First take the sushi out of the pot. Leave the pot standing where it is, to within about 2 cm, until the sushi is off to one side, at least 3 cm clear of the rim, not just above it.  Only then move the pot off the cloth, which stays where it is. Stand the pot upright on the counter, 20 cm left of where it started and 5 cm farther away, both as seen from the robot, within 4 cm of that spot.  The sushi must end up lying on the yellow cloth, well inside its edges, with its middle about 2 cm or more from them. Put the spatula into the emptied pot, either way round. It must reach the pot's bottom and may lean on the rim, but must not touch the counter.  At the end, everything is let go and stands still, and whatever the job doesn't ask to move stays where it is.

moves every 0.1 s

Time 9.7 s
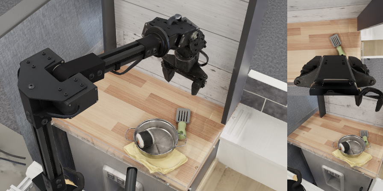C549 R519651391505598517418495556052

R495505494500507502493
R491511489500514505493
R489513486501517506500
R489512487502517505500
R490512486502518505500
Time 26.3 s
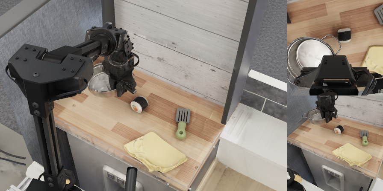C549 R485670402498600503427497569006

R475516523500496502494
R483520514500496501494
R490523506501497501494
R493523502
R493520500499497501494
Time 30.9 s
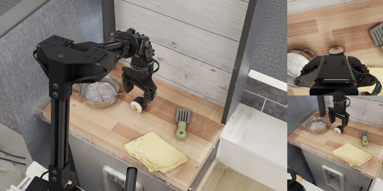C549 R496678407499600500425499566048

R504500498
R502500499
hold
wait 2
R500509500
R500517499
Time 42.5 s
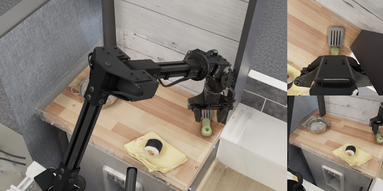C549 R536679391501600500400501501037

R498517497500513500494
R498519498500510500500
R498518499500504500500
R500513500
R500510500
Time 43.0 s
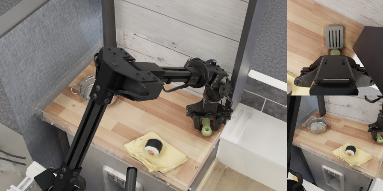C549 R536686390500600499400500509032

R500505501500501499475
R499502501500501499475
R499502501501501499486
R499502501501501500487
R499501501501501499487
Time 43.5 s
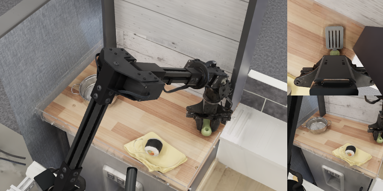C549 R536687390500600499400501510021

R500501500500501499487
R500492502
R500483502
R501468502
R500458501
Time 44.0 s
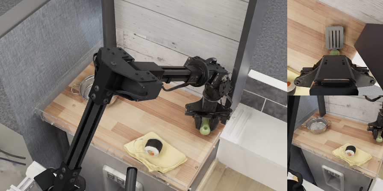C549 R535682390498600498401498511021

R503467503
R502485502
R500495500
R499497500
R500498500
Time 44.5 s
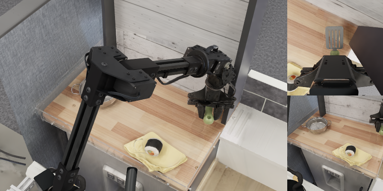C549 R536676391500600500401500511021

R500498499
R500497500
R500498501
hold
hold
R487496506502501500490
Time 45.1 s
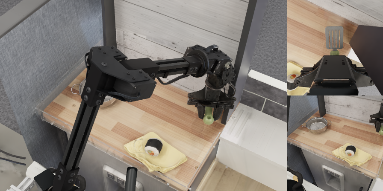C549 R535676390500600499401500512021

R473493511504501500490
R467490513505501499490
R463493517506500498490
R463497515506501498490
R462499514506501499490
